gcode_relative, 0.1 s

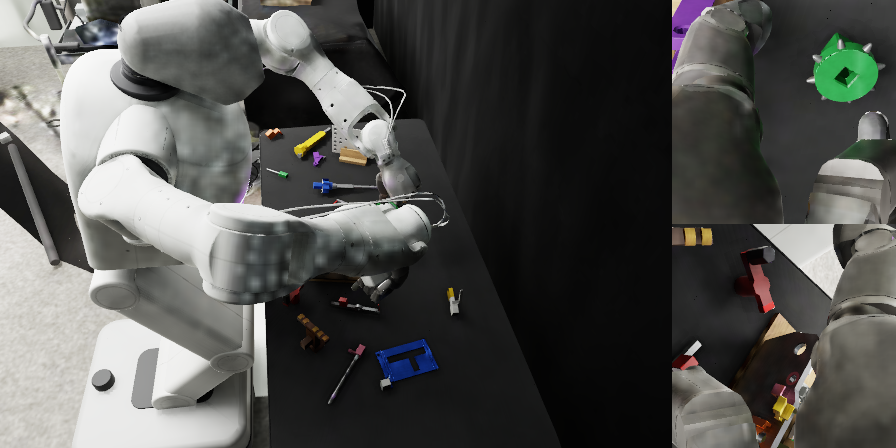R 340 -226 230, -78 -7 -62, -61 -11 78, 93, tips -62 -44 199, -62 -158 197, -24 -78 97, -5 -82 91, 16 -87 80. L 535 88 110, 18 16 -97, 63 -78 -2, 66, tips -53 58 200, -53 137 200, -25 77 99, -5 79 94, 14 83 85. Camera 259 -829 1058, 8 68 -73, 99 -12 0

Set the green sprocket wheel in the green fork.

T2 G91 G1 X0.3 Y-0.5 Z-1.5 A0.2 B0.0 C-0.5 S66.6
